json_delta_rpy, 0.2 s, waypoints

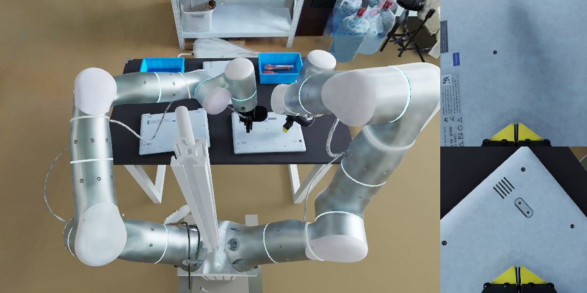R 497 -310 43, -9 14 -99, -73 66 16, 0. L 505 -149 41, 2 -18 -98, -99 13 -5, 0. Camera -143 -33 970, 51 2 -86, 0 -100 -2

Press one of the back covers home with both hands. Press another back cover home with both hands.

{"right": {"position": {"x": -3.7, "y": 0.9, "z": -6.1}, "rotation": {"roll": 0.0, "pitch": 1.0, "yaw": 0.2}}, "left": {"position": {"x": 0.5, "y": -3.6, "z": -4.1}, "rotation": {"roll": -0.8, "pitch": 0.6, "yaw": 0.0}}}
